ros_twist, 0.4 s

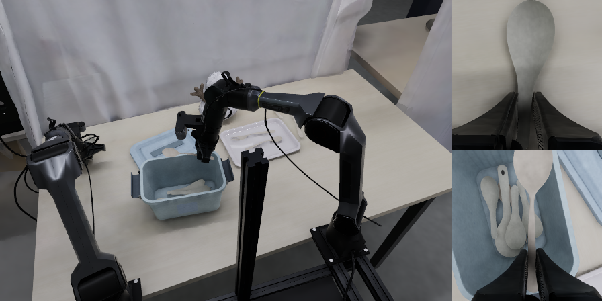R 289 11 178, 9 25 -96, 96 -28 2, 8. L 546 373 13, 44 -7 -90, -11 -99 2, 16. Camera -323 118 838, 66 -20 -72, -29 -96 0

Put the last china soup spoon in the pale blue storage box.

right_twist: {linear: {x: -0.016, y: 0.038, z: -0.204}, angular: {x: -0.38, y: 0.18, z: 0.05}}
right_gripper: {position: 0.000}
left_twist: {linear: {x: 0.005, y: 0.005, z: 0.032}, angular: {x: 0.00, y: 0.01, z: 0.01}}
left_gripper: {position: 0.000}
